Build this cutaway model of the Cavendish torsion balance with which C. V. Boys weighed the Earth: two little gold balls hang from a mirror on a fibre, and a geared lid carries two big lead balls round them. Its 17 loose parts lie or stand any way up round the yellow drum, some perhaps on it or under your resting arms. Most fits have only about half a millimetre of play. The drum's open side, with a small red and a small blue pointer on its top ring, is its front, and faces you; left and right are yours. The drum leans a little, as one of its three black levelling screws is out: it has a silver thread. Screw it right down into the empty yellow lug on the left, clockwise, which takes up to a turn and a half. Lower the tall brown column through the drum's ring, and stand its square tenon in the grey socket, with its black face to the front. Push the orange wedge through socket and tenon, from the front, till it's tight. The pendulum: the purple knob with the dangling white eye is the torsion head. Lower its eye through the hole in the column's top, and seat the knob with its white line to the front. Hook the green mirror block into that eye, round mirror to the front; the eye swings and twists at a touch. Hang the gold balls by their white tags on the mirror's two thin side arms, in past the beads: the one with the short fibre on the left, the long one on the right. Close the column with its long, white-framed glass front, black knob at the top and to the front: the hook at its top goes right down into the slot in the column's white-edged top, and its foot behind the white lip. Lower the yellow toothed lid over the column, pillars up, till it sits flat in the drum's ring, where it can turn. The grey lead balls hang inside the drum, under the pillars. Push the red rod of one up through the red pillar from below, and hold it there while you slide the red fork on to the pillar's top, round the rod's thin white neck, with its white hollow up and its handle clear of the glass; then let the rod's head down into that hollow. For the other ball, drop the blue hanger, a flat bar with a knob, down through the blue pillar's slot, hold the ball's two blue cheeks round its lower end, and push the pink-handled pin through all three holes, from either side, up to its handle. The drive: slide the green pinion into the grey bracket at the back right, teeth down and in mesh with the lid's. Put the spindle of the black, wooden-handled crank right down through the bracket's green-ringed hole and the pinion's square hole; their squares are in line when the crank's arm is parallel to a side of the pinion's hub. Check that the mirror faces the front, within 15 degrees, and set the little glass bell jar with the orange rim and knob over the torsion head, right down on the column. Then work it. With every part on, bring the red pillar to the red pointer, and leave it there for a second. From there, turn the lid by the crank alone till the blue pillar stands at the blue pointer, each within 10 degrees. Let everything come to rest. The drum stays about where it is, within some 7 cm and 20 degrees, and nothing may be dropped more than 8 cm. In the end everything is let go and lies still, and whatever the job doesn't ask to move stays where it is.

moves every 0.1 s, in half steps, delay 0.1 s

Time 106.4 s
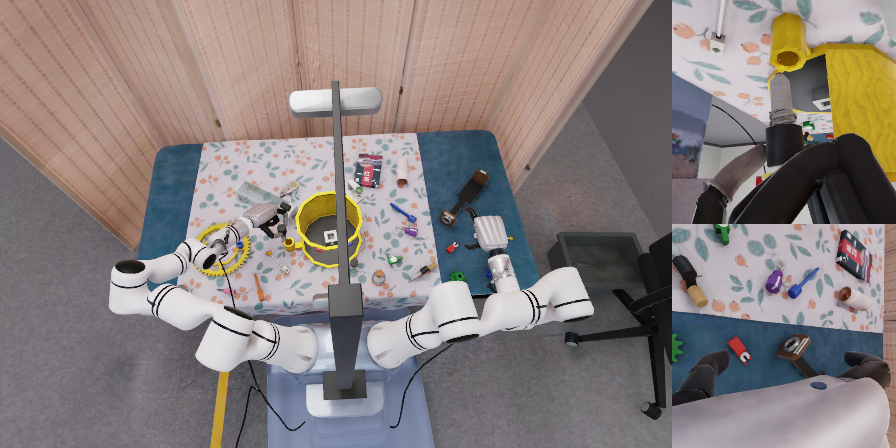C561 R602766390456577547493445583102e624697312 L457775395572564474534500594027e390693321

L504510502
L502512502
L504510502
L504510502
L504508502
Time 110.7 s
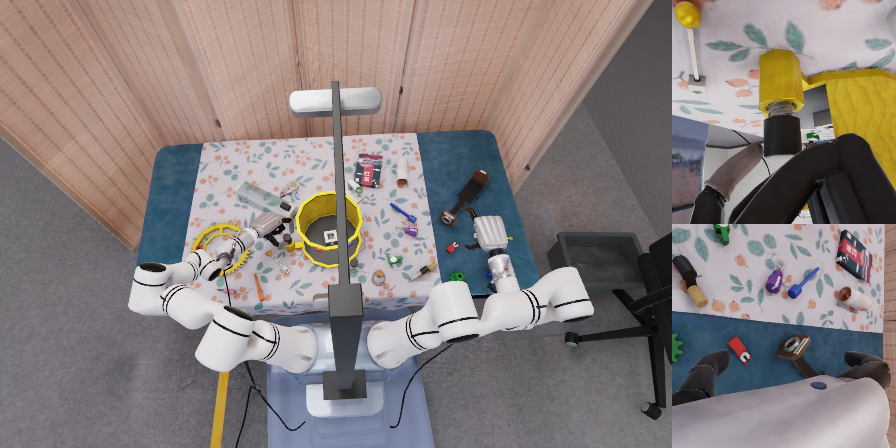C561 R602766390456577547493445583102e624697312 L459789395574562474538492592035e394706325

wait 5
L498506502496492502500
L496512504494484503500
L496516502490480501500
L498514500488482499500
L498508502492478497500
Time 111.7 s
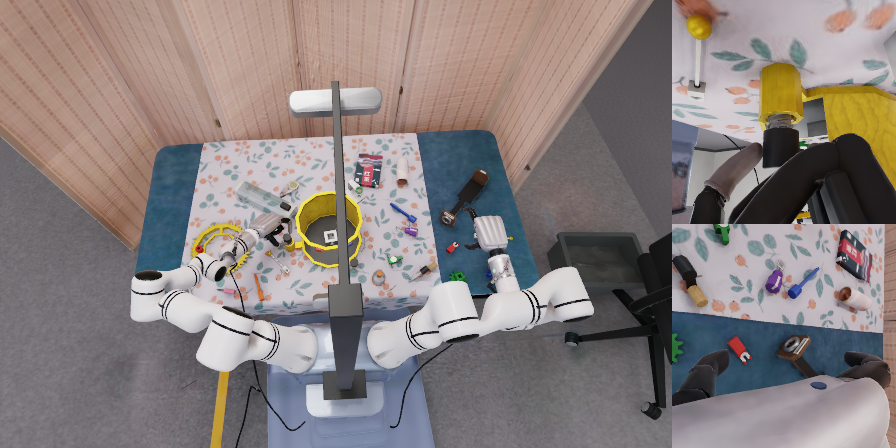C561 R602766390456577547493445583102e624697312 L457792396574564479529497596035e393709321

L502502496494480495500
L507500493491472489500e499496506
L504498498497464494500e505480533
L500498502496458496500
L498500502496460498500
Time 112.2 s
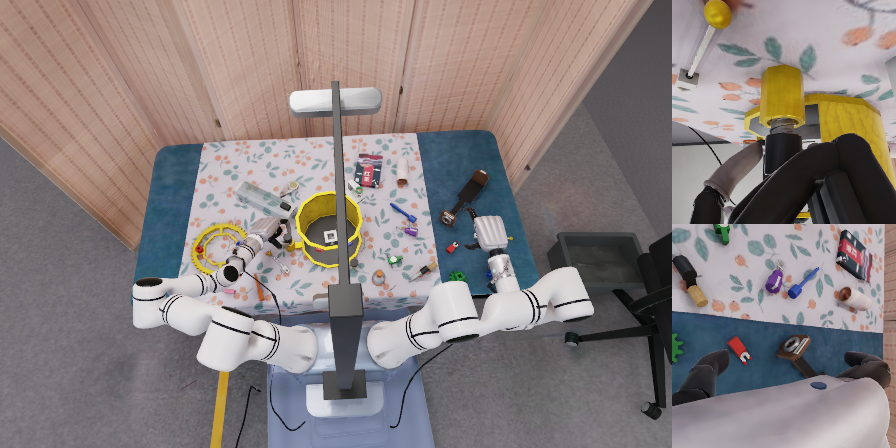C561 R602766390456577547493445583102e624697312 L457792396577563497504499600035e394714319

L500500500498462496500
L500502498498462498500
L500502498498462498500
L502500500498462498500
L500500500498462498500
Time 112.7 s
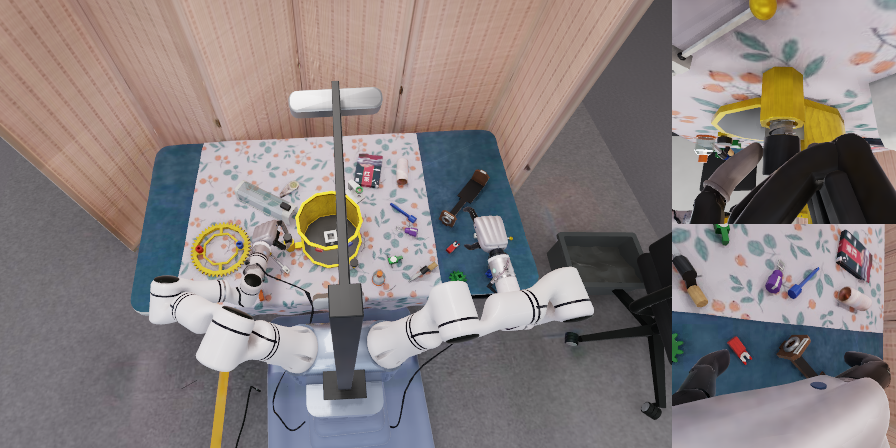C561 R602766390456577547493445583102e624697312 L457792396574563523471500596035e400721323

L502500498498478498500
L502500498500494500500
hold
hold
hold
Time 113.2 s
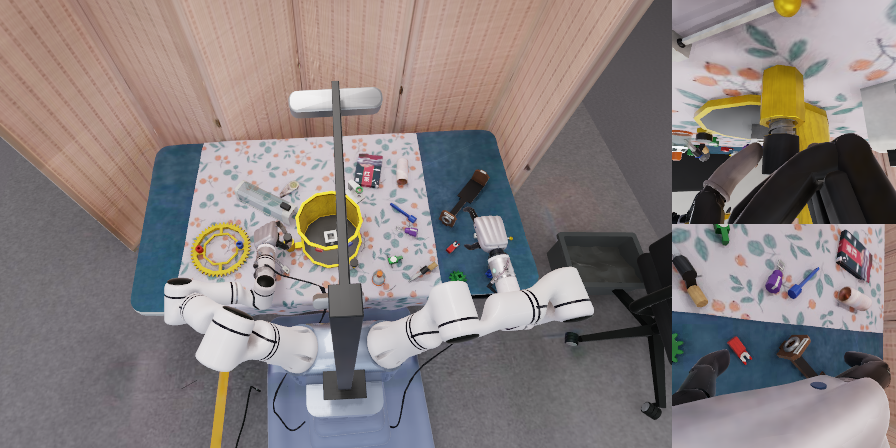C561 R602766390456577547493445583102e624697312 L457792396573562530462500592035e404726324

hold
L500500500498500500461
L500500500498500500461
L500498502500500498478
L500498502500500498478
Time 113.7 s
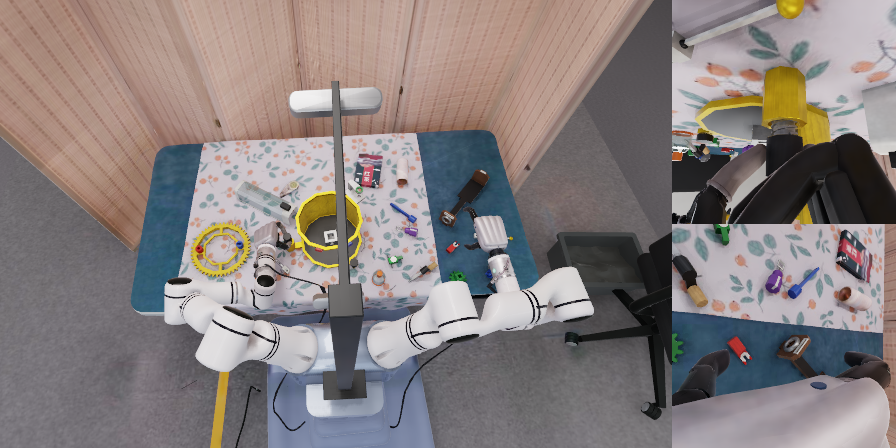C561 R602766390456577547493445583102e624697312 L457792396572563529462501593027e403725324

L500498502500500500478
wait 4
L500498502502514498504
L500500502502530498500
L500500500502538500500
L500500500502538502500
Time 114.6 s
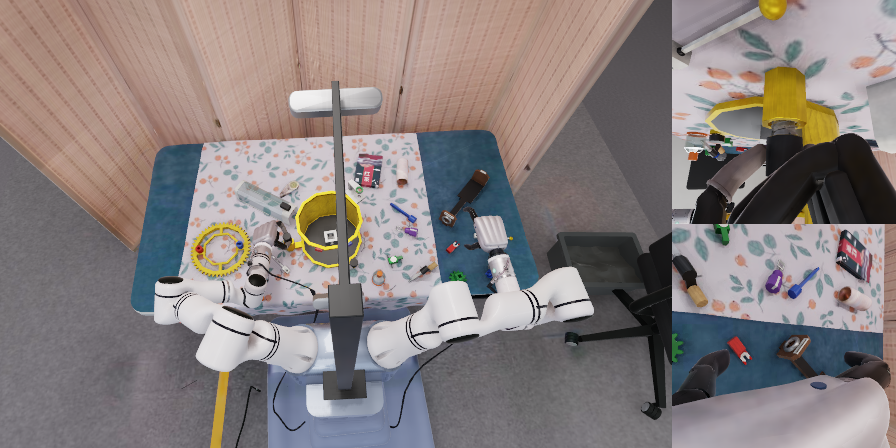C561 R602766390456577547493445583102e624697312 L457793396577562517478501598027e399720322

L502500498502536502500
L500500498502536500500
L500500498502538500500
L502500498500538502500
L502500498500538502500
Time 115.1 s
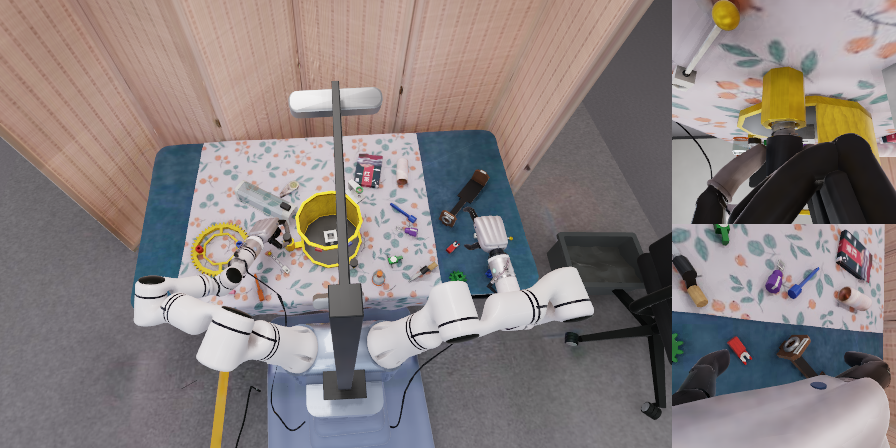C561 R602766390456577547493445583102e624697312 L457793396579561492510500600027e394712320

L504496500504534502500
L500502498504524504500
L500504498503528506500e511448564
L500504498503536506500
L502504496505542507500
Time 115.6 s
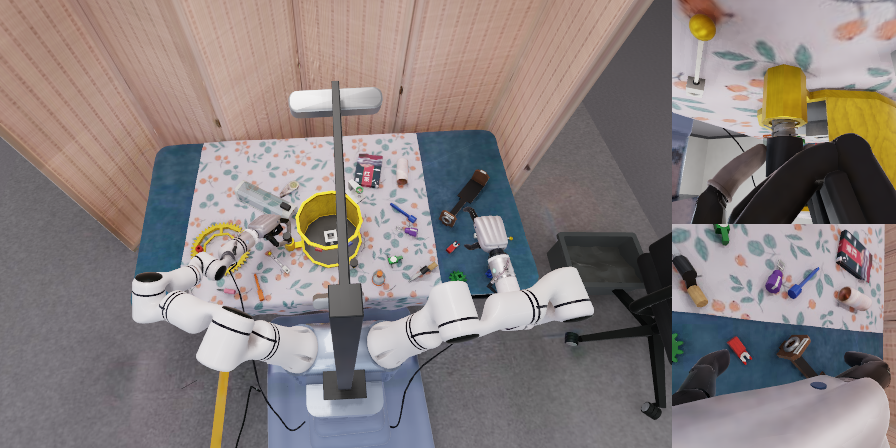C561 R602766390456577547493445583102e624697312 L457792397575560473534500594027e395709324

L500504496505542507500
L500502496506540505500
L500504498504538502500
L500504498502524502500
L500504496502508502500
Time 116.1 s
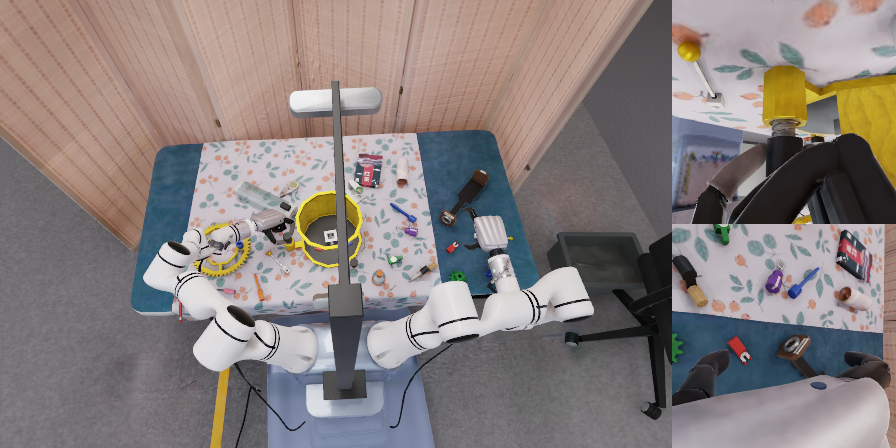C561 R602766390456577547493445583102e624697312 L457792396563563454561498579027e404705338

hold
hold
hold
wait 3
L498502500500500502520
L498502500500500502520
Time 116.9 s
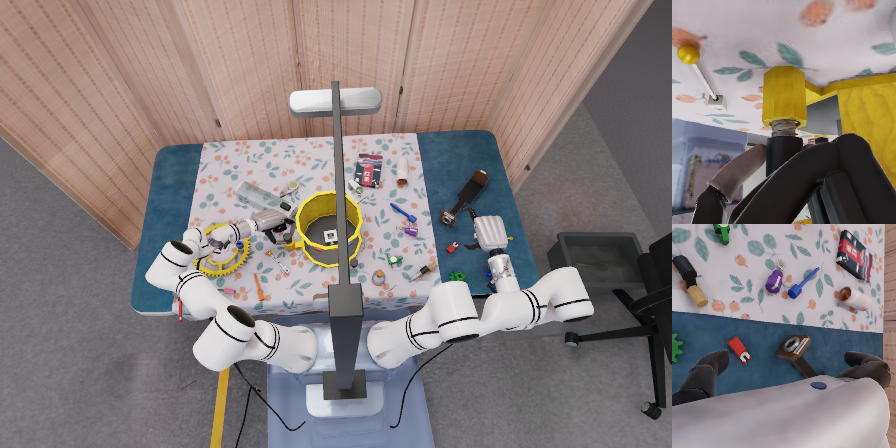C561 R602766390456577547493445583102e624697312 L457792396563563454561498579029e405705339

L498502500500500502509
hold
hold
hold
L500500504498484500500
L500498504496468500500
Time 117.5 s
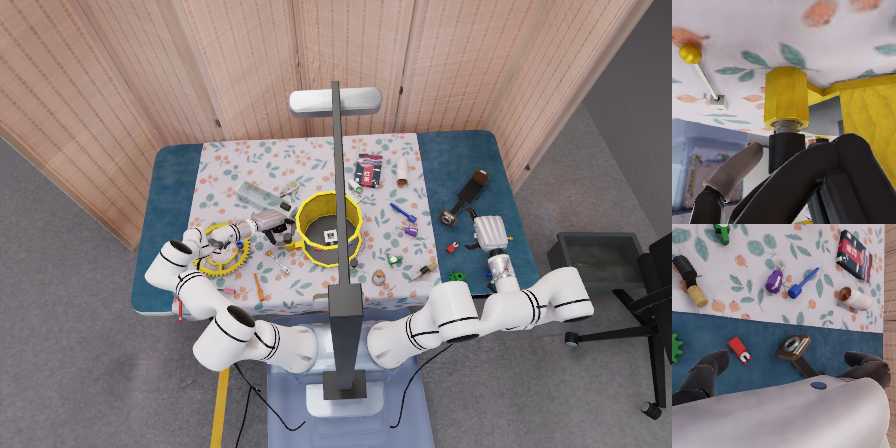C561 R602766390456577547493445583102e624697312 L458793396564563456558498581035e403706336

L496498504496460500500
L493498505496458498500
L496498502494458495500
L494504503494460497500
L500500498495472493500
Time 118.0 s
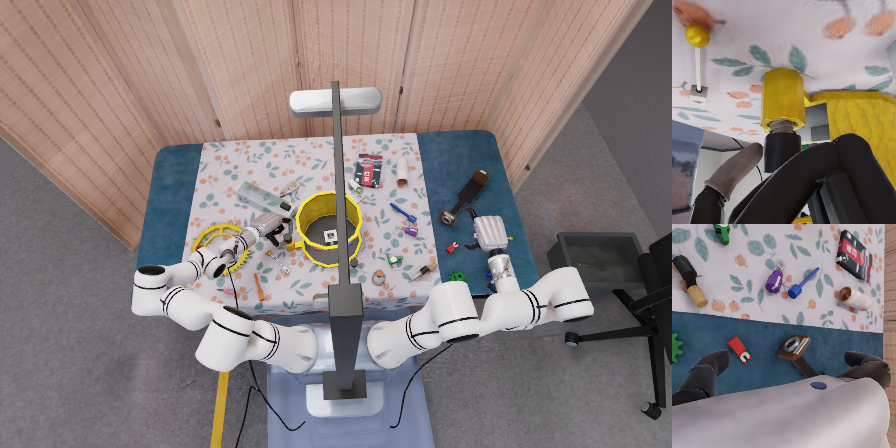C561 R602766390456577547493445583102e624697312 L457793397572566479530499596035e394708323

L512488497495476485500
L504496498495478491500e498472524
L496500502495466493500e501460546
L491500505498460500500
L496500504496458498500
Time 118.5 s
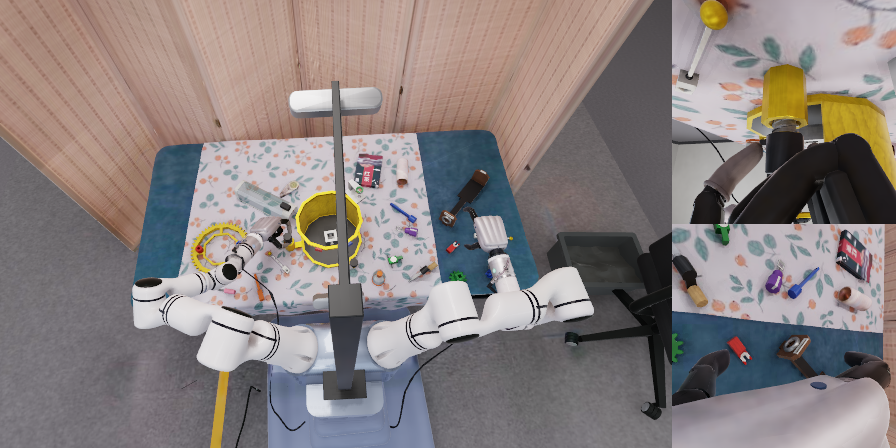C561 R602766390456577547493445583102e624697312 L458792396578562495507500600035e394714319

L494500503498458498500
L498500502498458498500
L498502502498458498500
L498500502498460498500
L498500502500460498500
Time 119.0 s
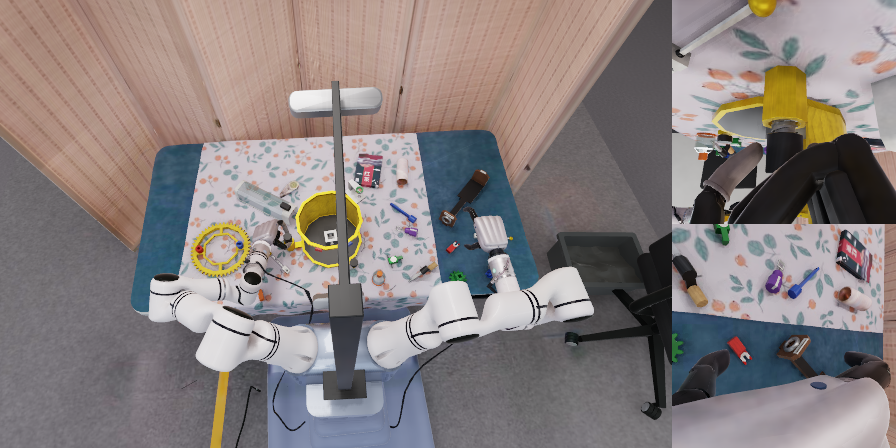C561 R602766390456577547493445583102e624697312 L458792396576562522471502596035e402722324

L500500502500460500500
L500500500498460500500
L500498500498460500500
L496502500498458500500
L498502500498460500500
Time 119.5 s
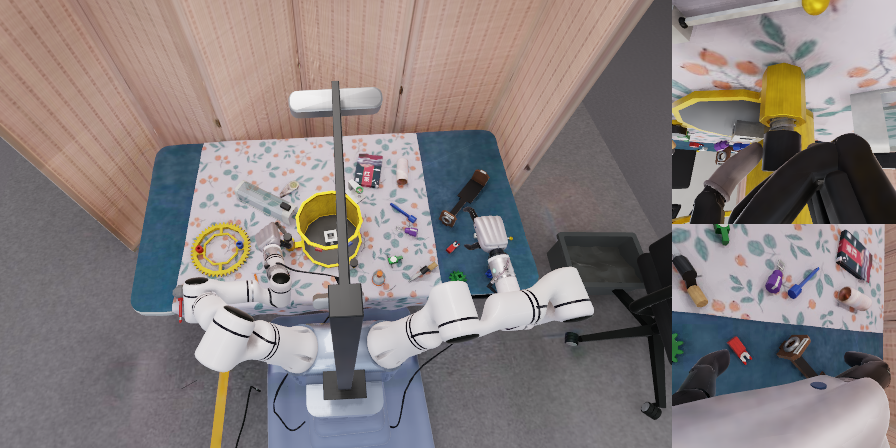C561 R602766390456577547493445583102e624697312 L458792397564562547439503579035e416734327

L498502498498460500500
L500500498500460500500e577516530
L500500496500476500500e546502525
L500500496
L494502497
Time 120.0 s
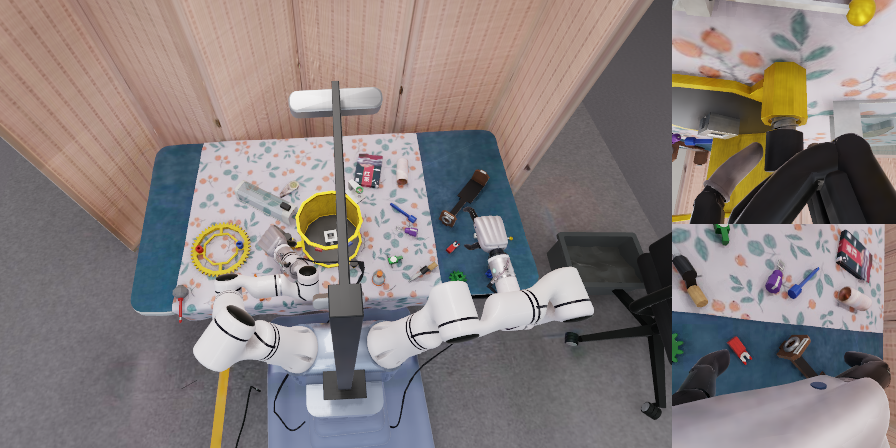C561 R602766390456577547493445583102e624697312 L458792397551562560422503563035e430739331

hold
hold
hold
hold
hold
hold
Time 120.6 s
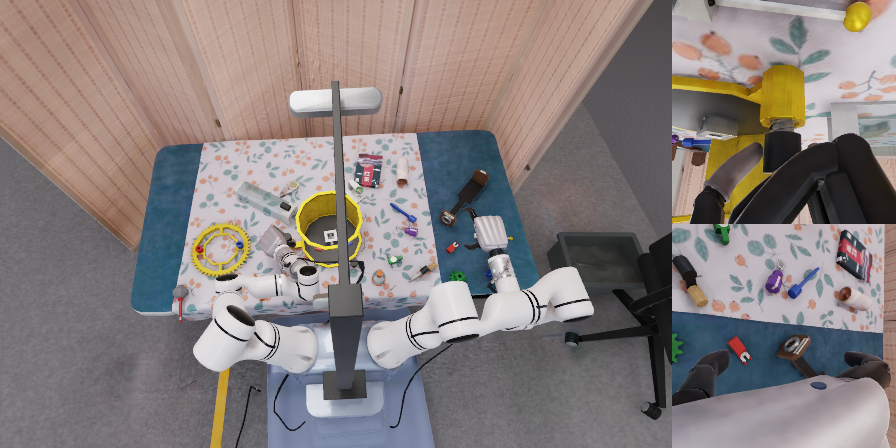C561 R602766390456577547493445583102e624697312 L457792397550562560422503562035e430740331

hold
L500500500500500500477
L500500500500500500477
L500498500500500500491
L500498500500500500494
L500500500500500500494
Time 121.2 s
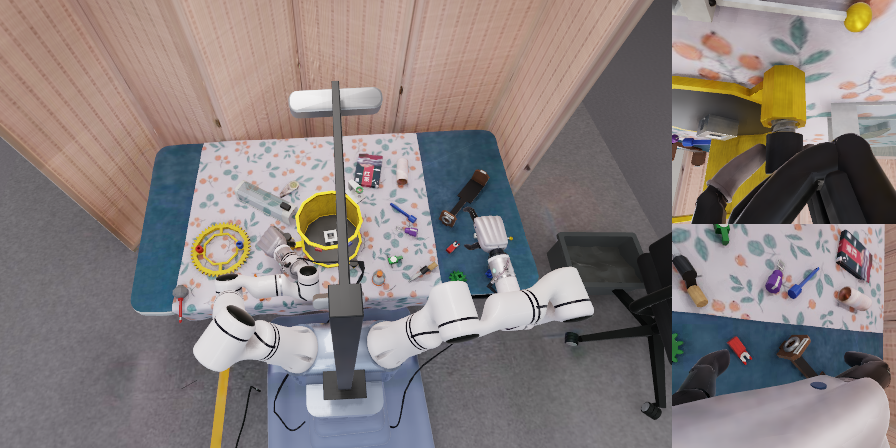C561 R602766390456577547493445583102e624697312 L458793397550562560422503562027e427738331

L500500500500500500494
L500500500500516500504
L500500500500534500500
L500500500500540500500
L498500500502540500500
L500500500502540500500e430446497
L500502500502540500500e436442497
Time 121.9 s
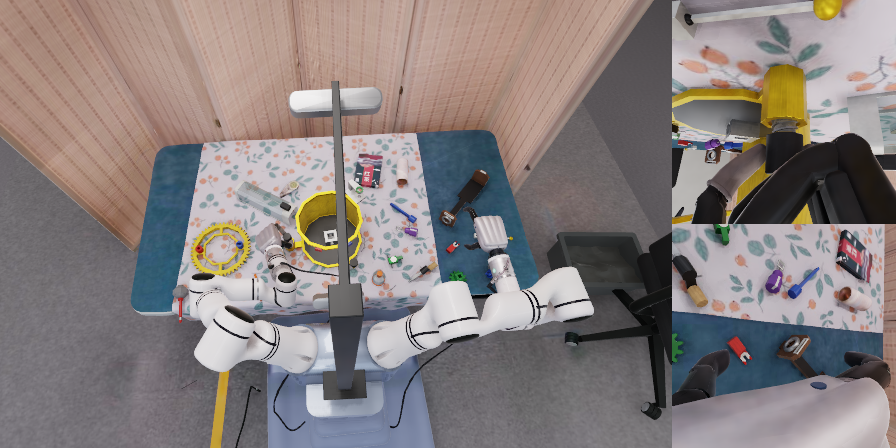C561 R602766390456577547493445583102e624697312 L457792396567561542446503584027e413730329

L500500500502540502500
L500500500502540502500
L500500500500540500500
L500500500500542500500
L500500500502542502500
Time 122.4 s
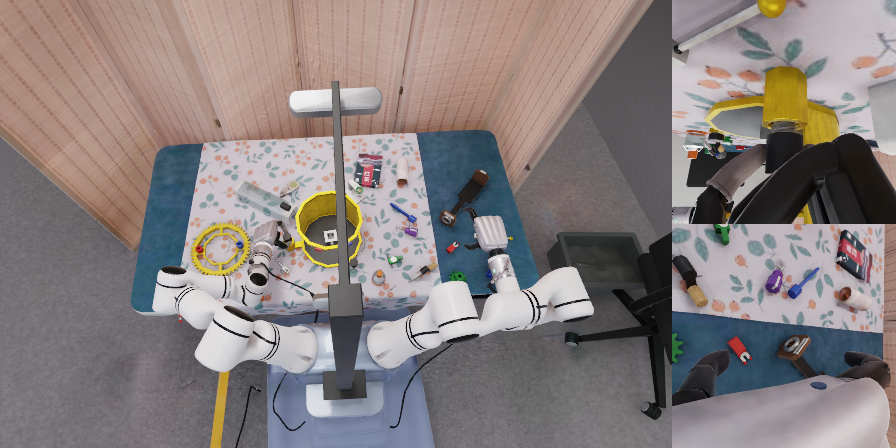C561 R602766390456577547493445583102e624697312 L457793397578561516478502598027e400716327

L500500500502542502500
L500500498502542502500
L500500498502542502500
L500500498502542502500
L500500498504542504500
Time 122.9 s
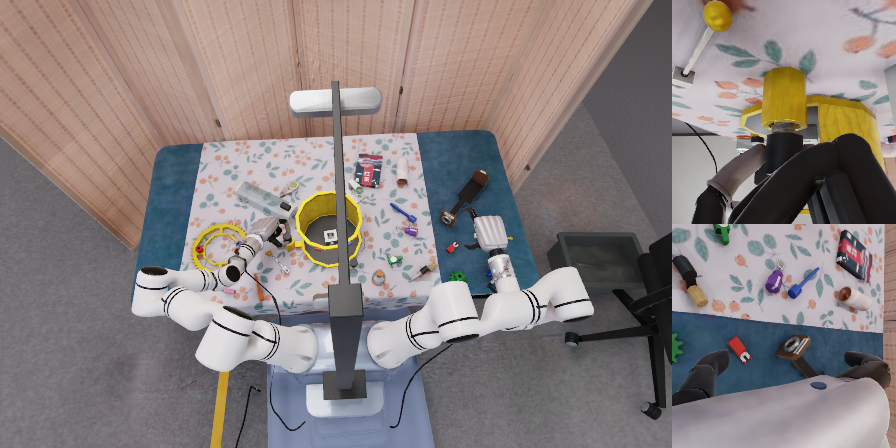C561 R602766390456577547493445583102e624697312 L457793397579560488514501599027e395708325

L500500498503542506500
L500502498505544507500
L500502498507548509500
L500502496507548509500
L500502498506544505500
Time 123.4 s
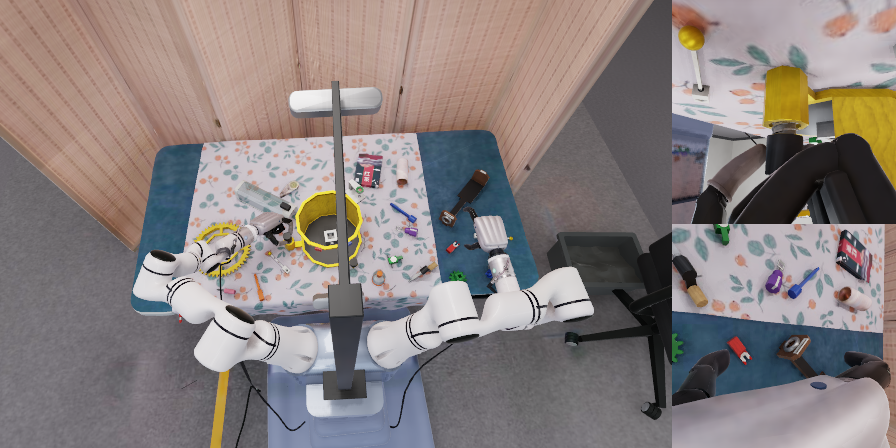C561 R602766390456577547493445583102e624697312 L457793397571560463547500589027e400704333

L500504498506544505500
L500504496504528504500
L505504488502512502500
L503506488
L503506490
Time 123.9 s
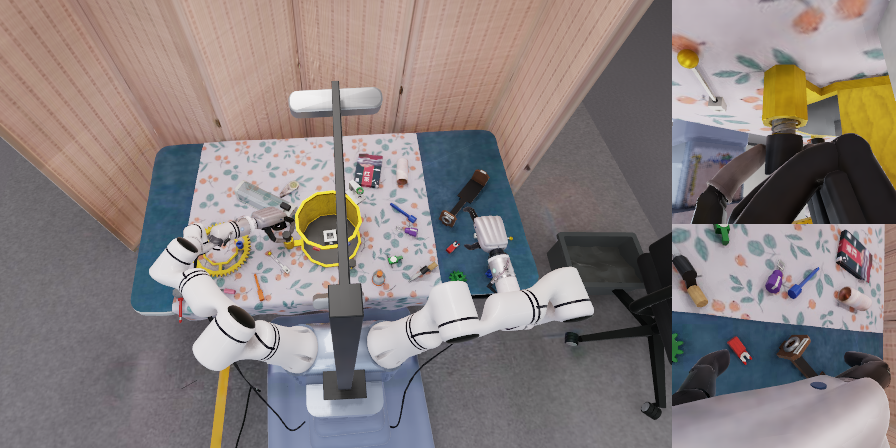C561 R602766390456577547493445583102e624697312 L457792398562563453561498579027e407706341

L503504490
L503504490
L503506490
L503506490
L503504490
L503504490
L503506490
L503506490
L503504490
L503504490498502502520
L503506490498502502520
L503506490498502500509
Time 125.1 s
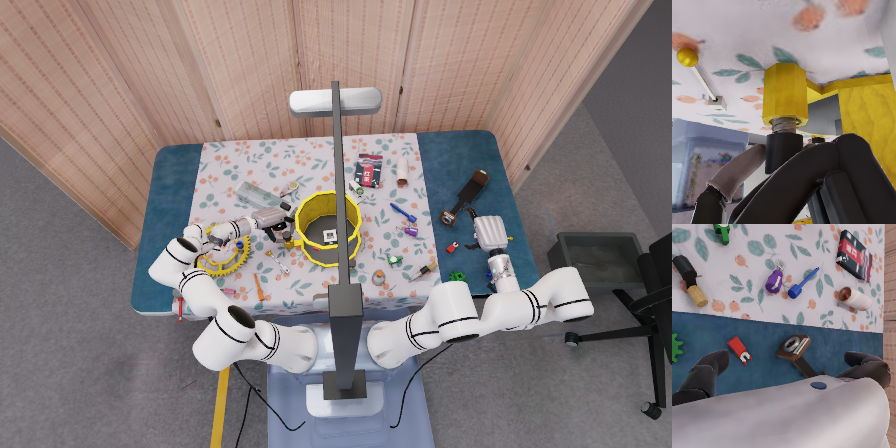C561 R602766390456577547493445583102e624697312 L458792397562562452562499578034e407706341

L496504498
L498504496
L498504496
L498504496502486504500
L498506498502470504500
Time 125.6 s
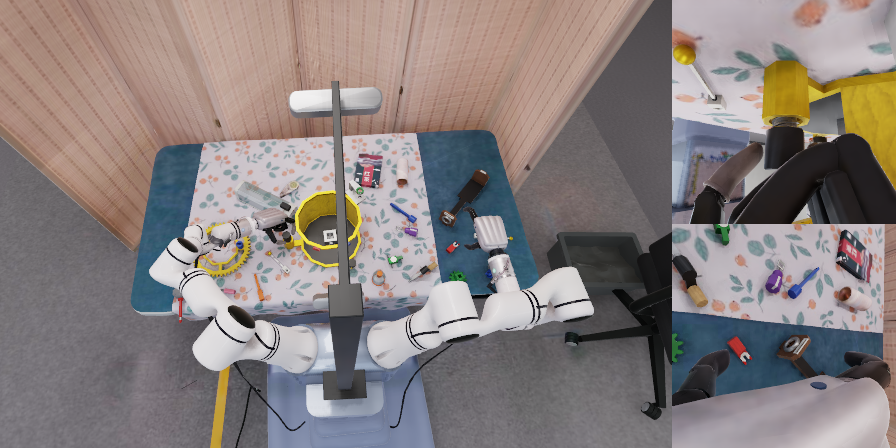C561 R602766390456577547493445583102e624697312 L459793397563563455560498580035e405706338

L492504501498460502500
L490504503498458502500
L492504501496460500500
L494504497492460497500
L498502498492464495500
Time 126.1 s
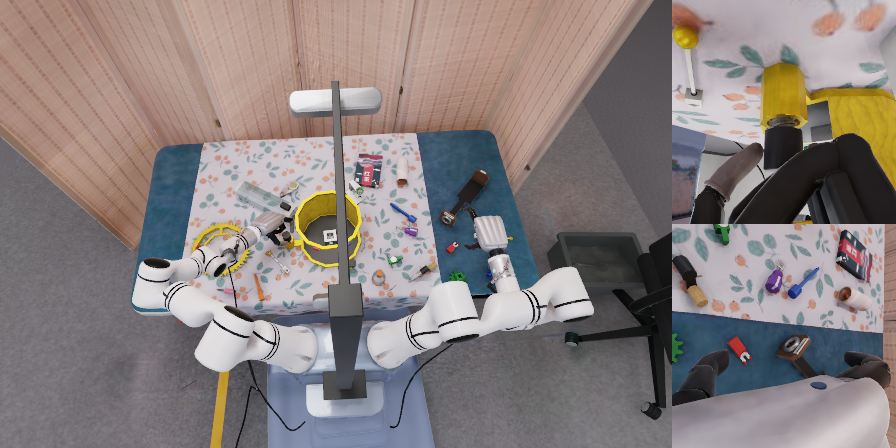C561 R602766390456577547493445583102e624697312 L458793398571567479532497595035e396707326

L505500492491472491500
L505502492491470491500
L502502498494464495500
L500502500496460496500
L500502500498462498500
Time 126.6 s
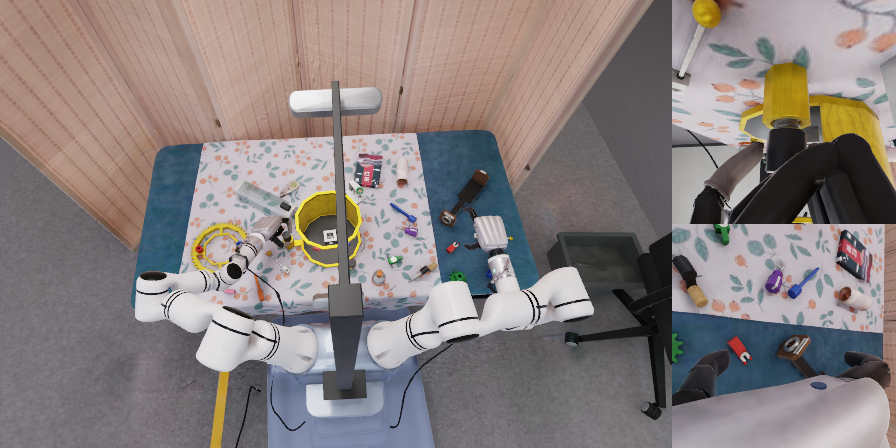C561 R602766390456577547493445583102e624697312 L458793398577564498503499600035e396713323

L502502498498464500500
L502502500498464500500
L502502498496462498500
L504500500498462498500
L504500502498464500500
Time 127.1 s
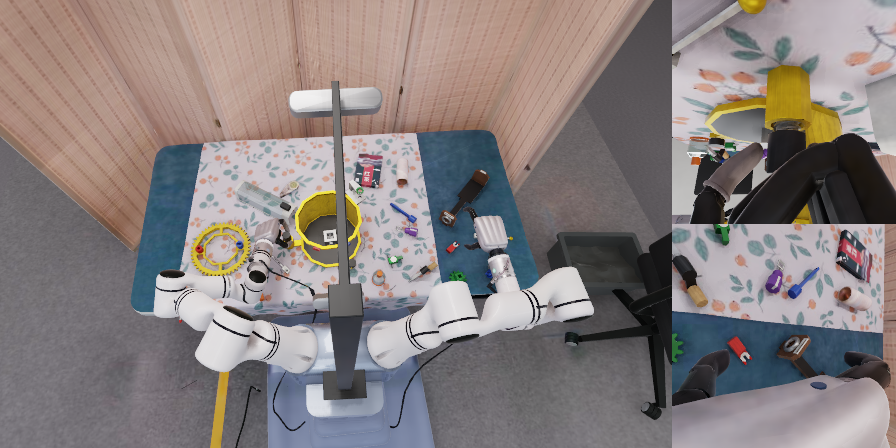C561 R602766390456577547493445583102e624697312 L458793398573564523469501595035e404722327

L504500500498464500500
L504500500500464498500
L502502500498464500500
L502500500498464500500
L504500502498464500500
